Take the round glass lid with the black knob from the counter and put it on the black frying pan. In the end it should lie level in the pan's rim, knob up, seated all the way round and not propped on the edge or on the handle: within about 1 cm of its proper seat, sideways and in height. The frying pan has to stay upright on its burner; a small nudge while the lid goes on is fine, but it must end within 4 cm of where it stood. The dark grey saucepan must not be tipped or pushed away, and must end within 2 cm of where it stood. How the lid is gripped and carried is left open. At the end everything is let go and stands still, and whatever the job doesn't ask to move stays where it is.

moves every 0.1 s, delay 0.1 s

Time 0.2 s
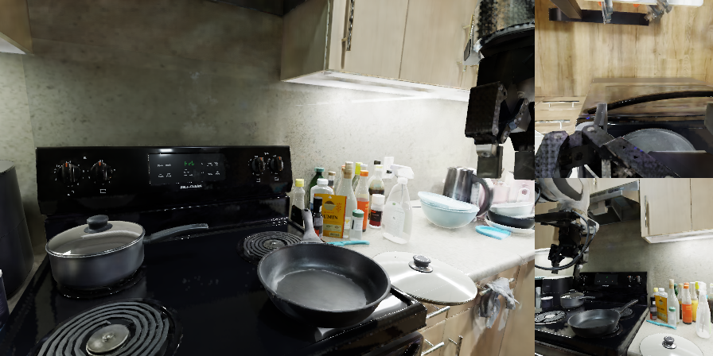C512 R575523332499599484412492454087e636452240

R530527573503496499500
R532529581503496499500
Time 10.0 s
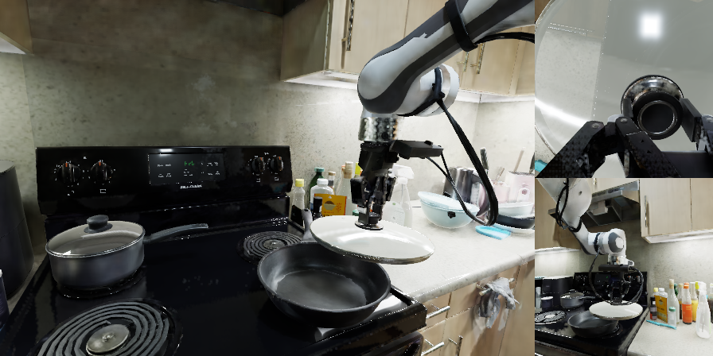C512 R553558390498600496420496440046e608456292

R437495467504503497490
R450502476504502498490
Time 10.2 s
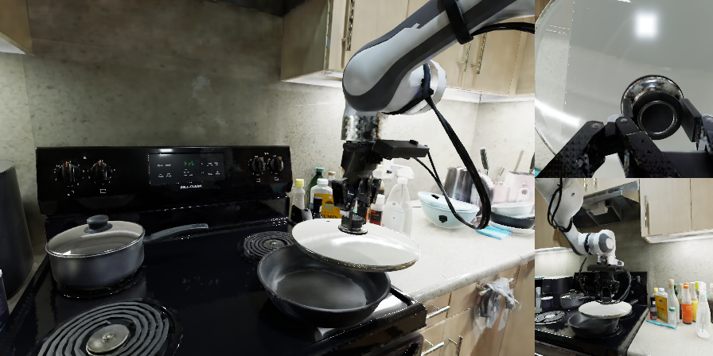C512 R542558383498600496420496440046e606455290

R460508484504502498490
R476512496504502498490
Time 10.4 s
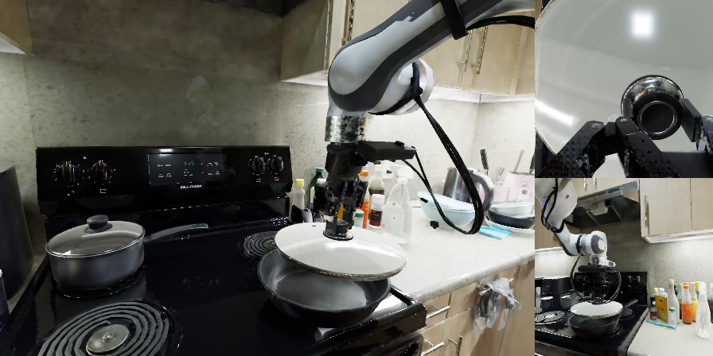C512 R536559378498600496420496440046e605455289

R487514504504503498490
R495509510504503498490
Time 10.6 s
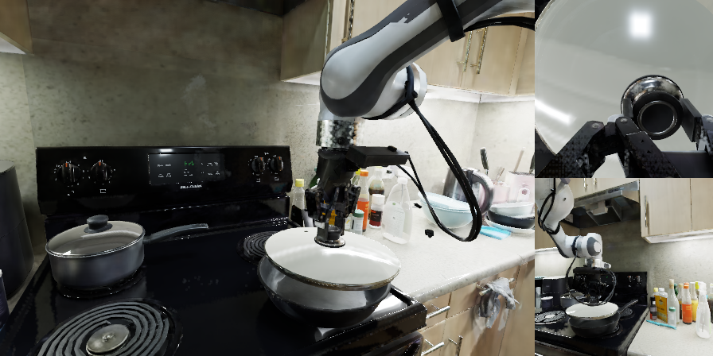C512 R532561375498600496420496440046e604456289

R498503512504502498490
R498497512504502498490
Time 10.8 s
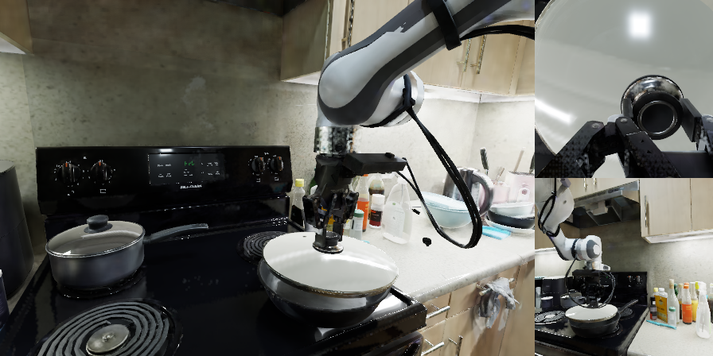C512 R532564375499600496420497440046e603456290

R498494512504502499490
R498493512504502499490
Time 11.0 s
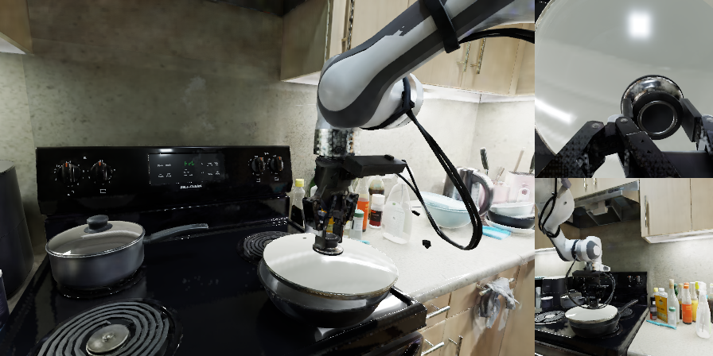C512 R532564375499600496420497440046e603456290

R498493511504502499490
R499494510503501498490
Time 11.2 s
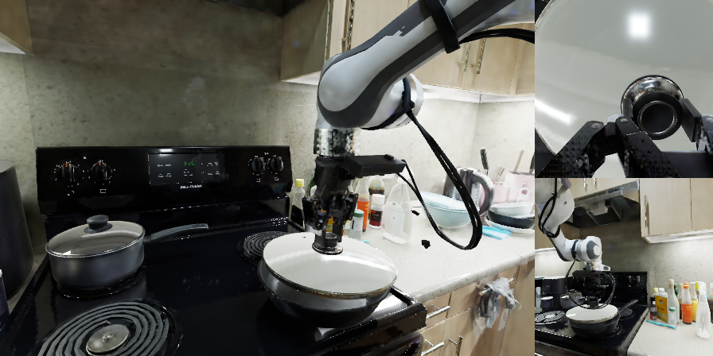C512 R532564376499600498420498441046e603456290

R498494507
R498496505
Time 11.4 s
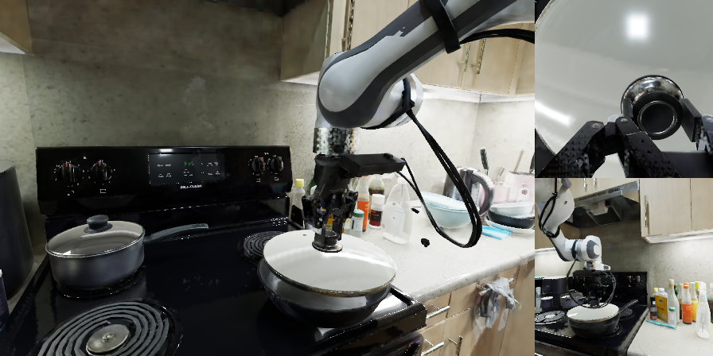C512 R532563377499600499419499441046e603456290

R499498502
hold
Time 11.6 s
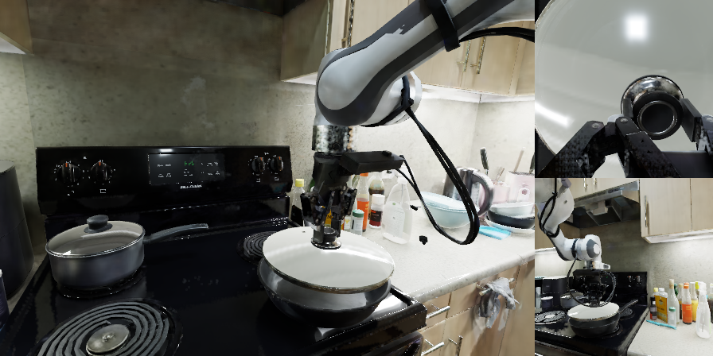C512 R531562378499600501419500441046e603456290

R501502500
R501502499
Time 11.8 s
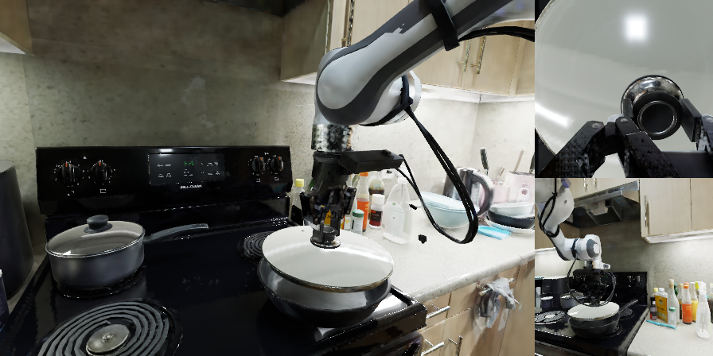C512 R531562378500600501419500441046e603457290

R501502499
hold
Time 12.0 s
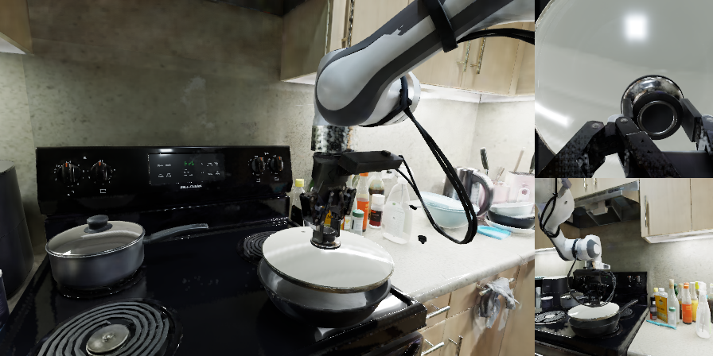C512 R531562378500600500419500441046e603457290

hold
hold
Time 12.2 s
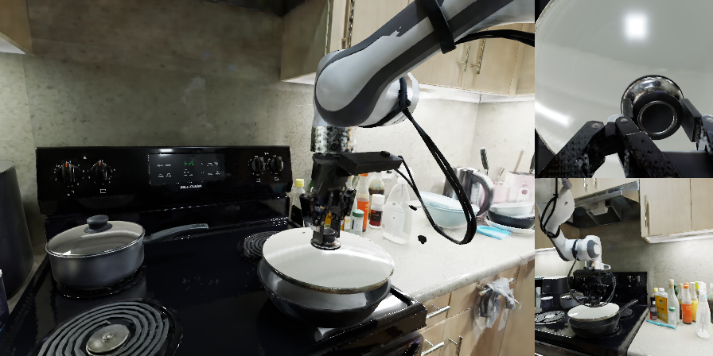C512 R531563378500600500419500441046e602457291

hold
hold
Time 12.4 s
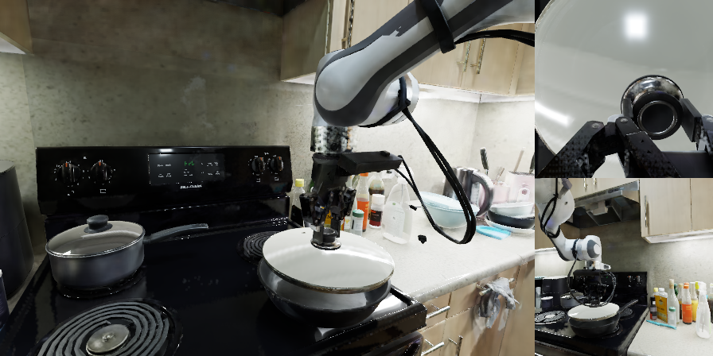C512 R531563378500600500419500441046e602457291

hold
R501504497498500498490
R501508494495500496490
R500514495494500495490
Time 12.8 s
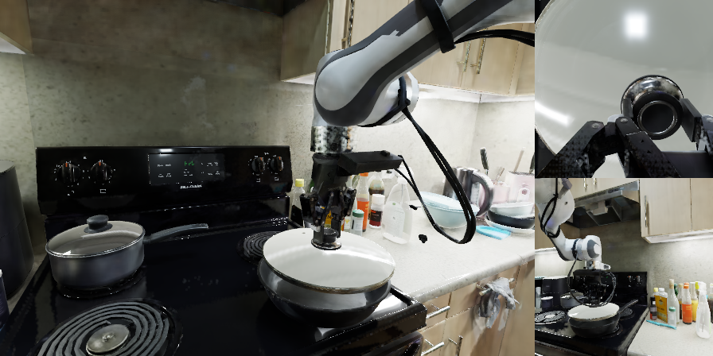C512 R532563378501600499419500441046e602457291

R499518498493500494490
R497519502495501496490
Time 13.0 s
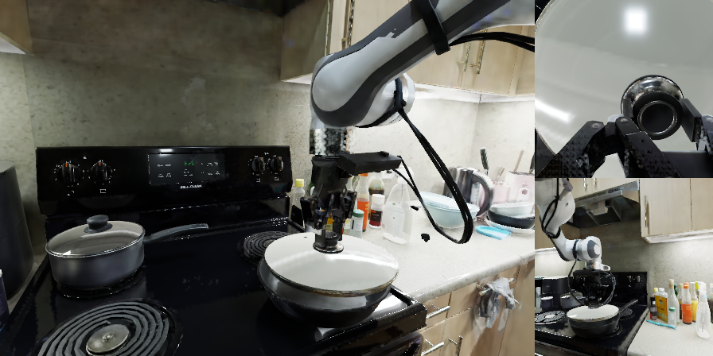C512 R532564376504600495419501441046e601458292

R496517504497501497490
R494513507
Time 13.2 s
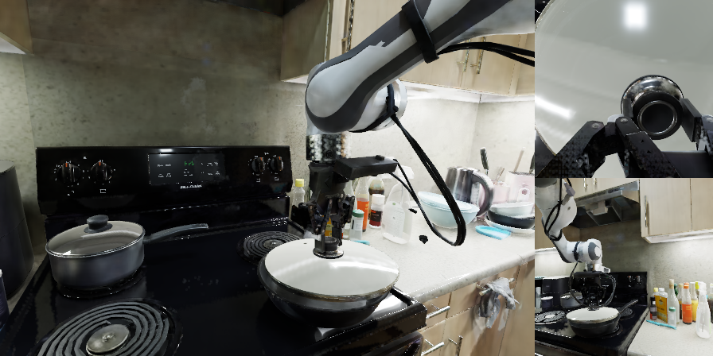C512 R532567376506600493419501441046e599459294

R494508508
R493505508501501500490
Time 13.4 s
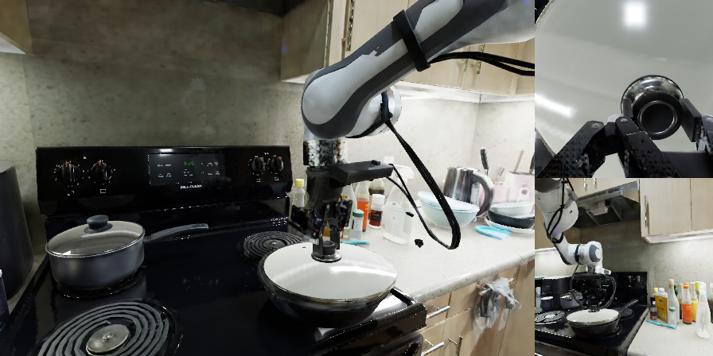C512 R531570377507599492419501441046e598461296

R493503508502501501490
R495505505503501502490
